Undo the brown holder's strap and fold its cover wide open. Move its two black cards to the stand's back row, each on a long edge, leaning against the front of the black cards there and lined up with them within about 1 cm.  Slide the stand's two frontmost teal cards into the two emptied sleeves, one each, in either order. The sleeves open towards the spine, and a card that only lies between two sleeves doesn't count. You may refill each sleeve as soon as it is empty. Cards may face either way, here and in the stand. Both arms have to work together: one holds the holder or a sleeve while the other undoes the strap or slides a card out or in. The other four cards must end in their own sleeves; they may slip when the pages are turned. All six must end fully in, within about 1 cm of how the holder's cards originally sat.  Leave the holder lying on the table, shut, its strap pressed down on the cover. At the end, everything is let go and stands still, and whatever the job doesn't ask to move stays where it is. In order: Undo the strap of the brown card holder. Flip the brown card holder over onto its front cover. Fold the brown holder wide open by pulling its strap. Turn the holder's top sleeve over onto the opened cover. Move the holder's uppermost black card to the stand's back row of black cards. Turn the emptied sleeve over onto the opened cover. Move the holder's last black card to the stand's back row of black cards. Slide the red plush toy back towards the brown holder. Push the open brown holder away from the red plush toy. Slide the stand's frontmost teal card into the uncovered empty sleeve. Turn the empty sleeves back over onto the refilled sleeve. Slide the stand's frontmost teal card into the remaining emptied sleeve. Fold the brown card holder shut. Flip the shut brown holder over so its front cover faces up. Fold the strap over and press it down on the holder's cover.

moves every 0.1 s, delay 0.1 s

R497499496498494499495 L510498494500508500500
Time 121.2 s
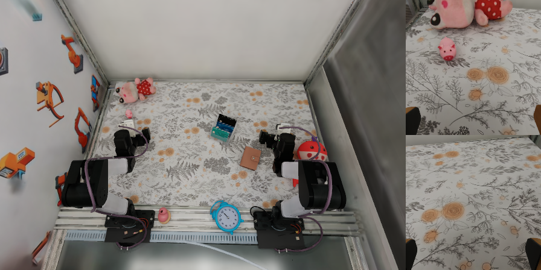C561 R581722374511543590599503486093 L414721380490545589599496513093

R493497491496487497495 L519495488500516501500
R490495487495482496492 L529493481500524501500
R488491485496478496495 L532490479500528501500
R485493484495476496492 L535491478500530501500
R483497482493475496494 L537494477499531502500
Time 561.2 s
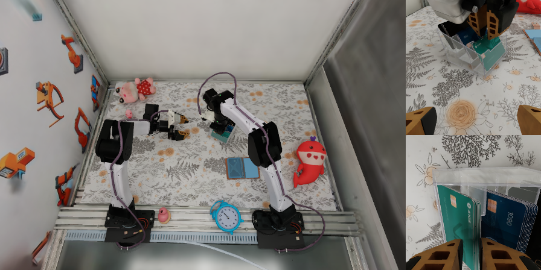C561 R517727380508599507552490585013 L479724380596527507508497400066

R498498497497497502500
R498498497497497502500
R497498497498497502500
R497498496498497502500
R497498496498498502500
R497498496497498502500
R497498496497498502500
R497498496498498502500
R497498496498498502500
R497498496498498502500
R497498496497497502500
R497498496497497502500
R497498497498498501500
R497498497498498502500
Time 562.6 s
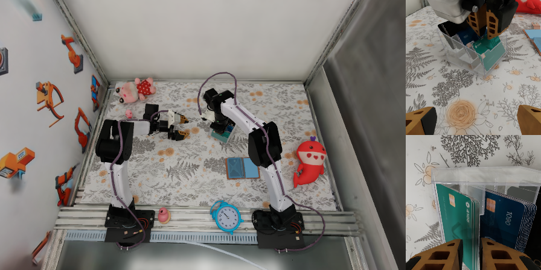C561 R517727380508599507551490585013 L479724380596527507508497400066

R497498497498498502500
R498498497498498502500
R497498497498498501500
R497498497498498502500
R498498497498498502500
R497498497498498502500
R497498497498498501500
R497498497498498501500
R498498497498498502500
R498498497498498502500
R498498497498498501500
R498498497498498501500
R497498497498498502500
R497498497498498502500
R498498496498498501500
R498498497498498501500
R499497498498499502500
R500496500
R500496500
R499496499
R499498497
R498499496497498501500
R498499496497498501500
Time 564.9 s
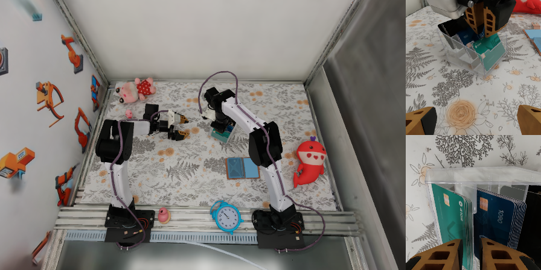C561 R518726381507599508552490585013 L479724380596527507508497400066

R498499496497499501500
R498499495497499501500
R498500495497498501500
R498500495497498501500
R498500495497498501500
R498500495497499501500
R498500495497499501500
R498500495497499501500
R499503497
R500505499498499500500
R501507501499500499500
R501508502
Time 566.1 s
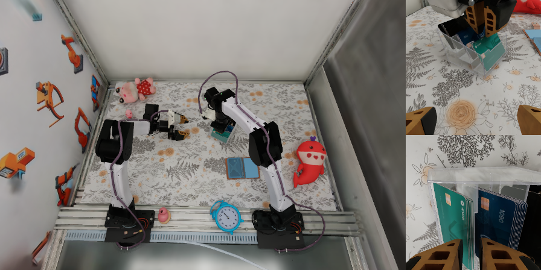C561 R518726381507600507552490585013 L479724380596527507508497400066

R501508501
R501507501
R500506501
R500506501
R500506502
R501506501
R500506501
R500505502
R500505501
R500505501
R500505502
R500505502
R500505501
R501507501
R501510501499500498500
R501510501
R500509501
R500507501
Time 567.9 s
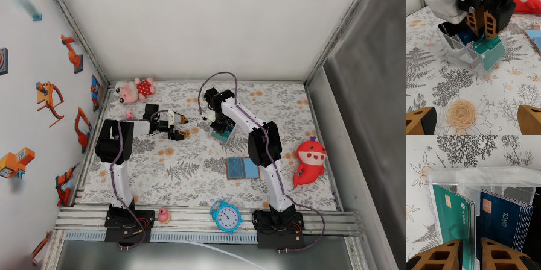C561 R518727380508600506552491585013 L479724380596527507508497400066

R500506501
R500505501
R500505501
R500505501
R500505501
R500505501
R500505501
R500505501
R500504501
R500502501
R499502502
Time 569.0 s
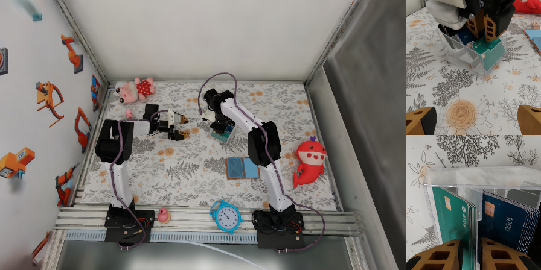C561 R518728380508600505552491585013 L479724380596527507508497400066

R499502501
R500502502
R500502502
R500502501
R500502501
R500502502
R500502501
R500502502
R500500504
R501498506501500501500
R501497507502501501500
R502495508
R502493509503501502500
R502492510503501502500
R502492508503501501500
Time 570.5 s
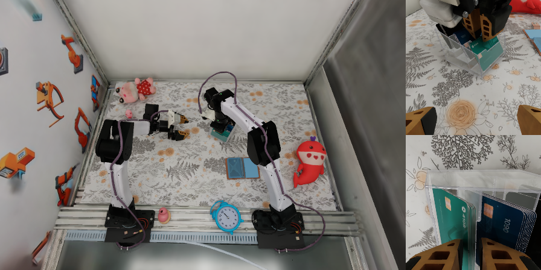C561 R518728382507600506553491585013 L479724380596527507508497400066

R501491508503501502500
R501492507503501502500
R501494505
R500494505
R500494505
R500494505
R500494505
R501494505
R500494505
R500494505
R500494505
R500494505
R500494504
R500494504
R500495504
R500495504
R499496499500500501509
R499497495498500501509
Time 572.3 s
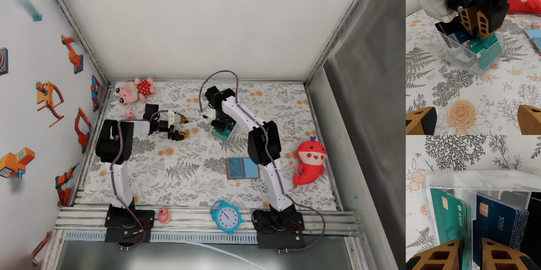C561 R518727383507599507553490584017 L479724380596527507508497400066

R498497492496499501505
R498498490496499501500
R499500489495499501500
R500505487493499500500
R500507487493499500500
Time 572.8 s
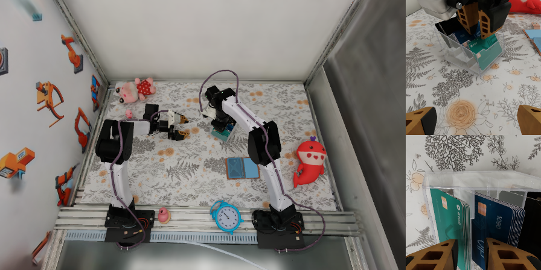C561 R518727383506600507553491584021 L479724380596527507508497400066

R500509487493499499500
R500508489494499500500
R500507489494499500500
R500505489495499500500
R501505490495499500500
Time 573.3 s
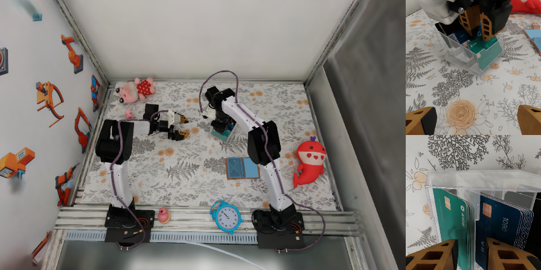C561 R518728383506600506553492584021 L479724380596527507508497400066

R501505490495499499500
R501505490495499499500
R501505490495499499500
R501505490495499499500
R501505490495499499500
R500504491495499500500
R500503493496500500500
R499501495
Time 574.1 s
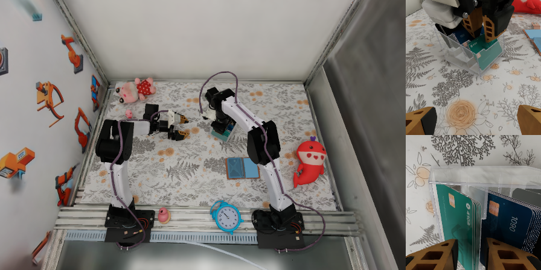C561 R518729381507600502553495585021 L479724380596527507508497400066

R499500497
R499499498
R499499498
R499499498
R499499498
R499499498
R499499498
R499499498
R499499498
R499500498
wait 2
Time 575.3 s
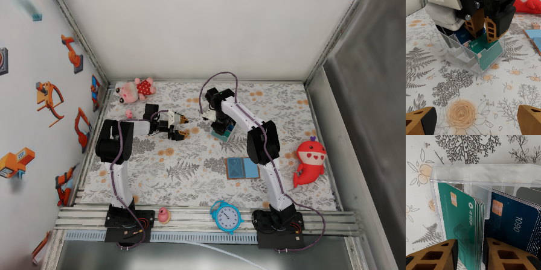C561 R518729380507600501553496585021 L479724380596527507508497400066

hold
R498500496499499501500
R498501493497499502500
R498501493497499502500
R498501491496499502500
R498501489495499502500
R498502489495499502500
R499501491496499501500
